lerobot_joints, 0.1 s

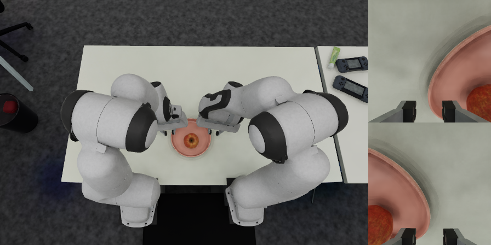R joints 13 8 7 -157 32 138 39, 268 -107 61, -46 23 -85, -12 -97 -20, 27. L joints -8 11 -11 -156 -29 139 49, 271 108 53, -47 -20 -86, 9 -98 18, 27. Camera -39 51 1126, 32 -1 -95, -1 -100 1
{"right_j1.pos": 12.6, "right_j2.pos": 8.2, "right_j3.pos": 7.0, "right_j4.pos": -156.6, "right_j5.pos": 32.0, "right_j6.pos": 137.5, "right_j7.pos": 39.3, "right_grip.pos": 35, "left_j1.pos": -8.0, "left_j2.pos": 10.6, "left_j3.pos": -11.4, "left_j4.pos": -155.6, "left_j5.pos": -28.9, "left_j6.pos": 139.1, "left_j7.pos": 49.3, "left_grip.pos": 35}

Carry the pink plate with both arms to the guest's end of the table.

{"right_j1.pos": 12.8, "right_j2.pos": 9.9, "right_j3.pos": 7.6, "right_j4.pos": -156.1, "right_j5.pos": 32.8, "right_j6.pos": 139.1, "right_j7.pos": 38.7, "right_grip.pos": 36, "left_j1.pos": -7.7, "left_j2.pos": 10.2, "left_j3.pos": -11.6, "left_j4.pos": -156.4, "left_j5.pos": -31.1, "left_j6.pos": 139.9, "left_j7.pos": 50.9, "left_grip.pos": 36}
